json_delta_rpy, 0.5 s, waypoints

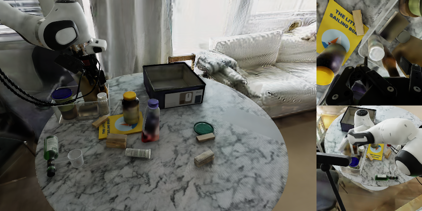R 674 137 150, 14 2 -99, 7 100 3, 72. Camera 224 -512 566, 67 47 -57, 58 -82 1

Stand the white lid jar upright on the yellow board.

{"arm": {"position": {"x": 2.1, "y": -8.0, "z": -3.8}, "rotation": {"roll": -1.9, "pitch": 0.2, "yaw": -1.8}, "grip": 0.80}}
